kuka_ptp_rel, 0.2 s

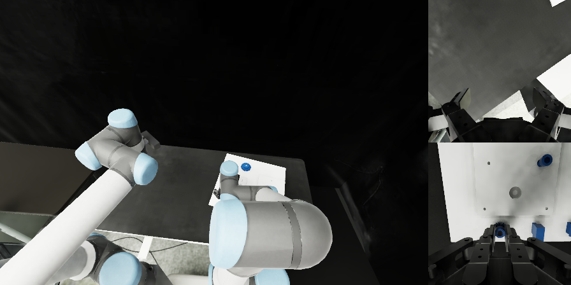R joints -179 -88 139 -140 -90 17, 358 -108 38, -1 0 -100, -27 -96 0, 13. L joints -204 -117 115 -90 -89 18, 336 247 307, 3 0 -100, -68 -74 -2, 85. Camera -127 -43 964, 70 1 -71, 3 -100 3

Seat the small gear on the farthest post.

R: GRIP(27.5)
